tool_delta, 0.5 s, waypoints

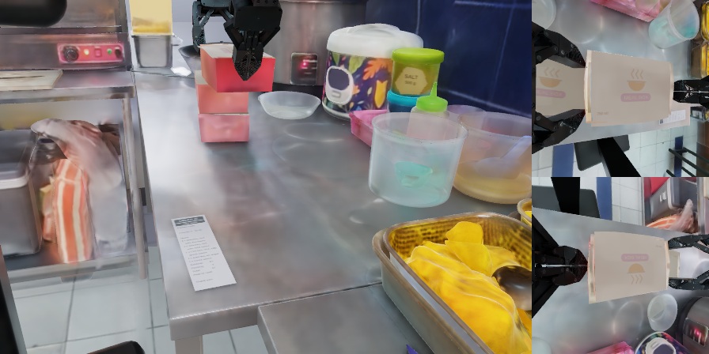R -36 188 904, -14 88 46, 96 1 27, 0. L -95 202 1104, 15 88 -46, -95 0 -30, 75. Camera 399, 1 41 91, 100 -3 0

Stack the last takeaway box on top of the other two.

R538497513499503500500 L482499487498503503499
